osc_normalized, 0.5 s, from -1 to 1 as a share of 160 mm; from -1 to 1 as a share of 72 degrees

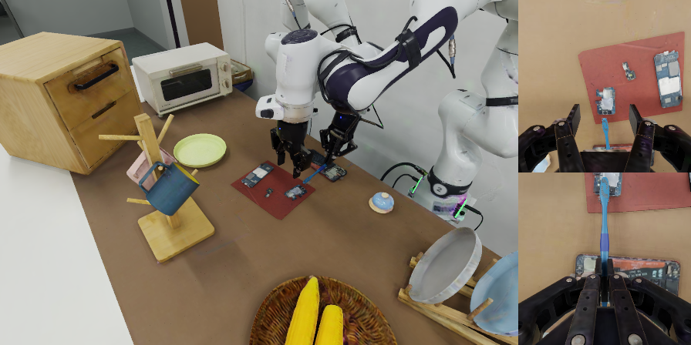R 300 135 57, 38 3 -92, 9 -100 0, 9. L 480 144 123, -1 0 -100, -2 -100 0, 63. Camera 898 574 638, -44 -60 -67, -80 59 0

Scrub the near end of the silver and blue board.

[0.105, -0.013, -0.020, 0.000, 0.000, 0.000, 1.00, -0.085, -0.012, -0.283, 0.000, 0.000, 0.000, -0.42]
